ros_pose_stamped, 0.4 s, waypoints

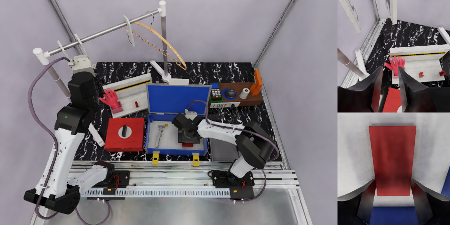R 191 -91 24, 34 -2 -94, -3 -100 1, 57. L 294 315 381, 92 30 -25, 30 -95 -3, 24. Camera -171 12 947, 50 0 -86, 0 -100 0
right_pose: {position: {x: 0.1913, y: -0.0908, z: 0.0243}, orientation: {x: 0.985, y: -0.014, z: 0.171, w: 0.010}}
right_gripper: {position: 0.0569}
left_pose: {position: {x: 0.2942, y: 0.3151, z: 0.3811}, orientation: {x: -0.783, y: -0.110, z: -0.603, w: 0.104}}
left_gripper: {position: 0.0241}

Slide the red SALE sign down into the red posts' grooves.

right_pose: {position: {x: 0.1923, y: -0.0873, z: 0.0500}, orientation: {x: 0.985, y: -0.014, z: 0.170, w: 0.003}}
right_gripper: {position: 0.0428}
left_pose: {position: {x: 0.2943, y: 0.3152, z: 0.3809}, orientation: {x: -0.783, y: -0.110, z: -0.603, w: 0.104}}
left_gripper: {position: 0.0242}
